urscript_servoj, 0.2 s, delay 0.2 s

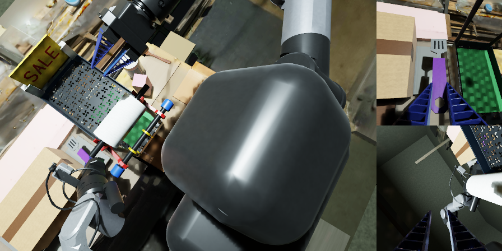R joints -52 -81 32 -109 -153 44 -34, 393 -59 489, 24 94 -26, -57 -8 -82, 31. L joints -63 75 -89 -125 10 48 -19, 428 191 156, 69 -18 -70, -6 -98 20, 26. Camera 113 25 950, 10 -16 -98, -86 -51 0
servoj([-0.8995, -1.4163, 0.5576, -1.8980, -2.6702, 0.7602, -0.5856]) # right
rq_move(179) # right
servoj([-1.1034, 1.3075, -1.5521, -2.1790, 0.1662, 0.8456, -0.3265]) # left
rq_move(192) # left

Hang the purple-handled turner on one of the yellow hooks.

servoj([-1.4393, -1.1664, 0.9034, -1.5738, -2.4643, 1.0521, -0.1526]) # right
rq_move(178) # right
servoj([-1.4619, 1.4664, -1.5341, -2.1355, 1.1070, 0.7105, 0.1905]) # left
rq_move(255) # left
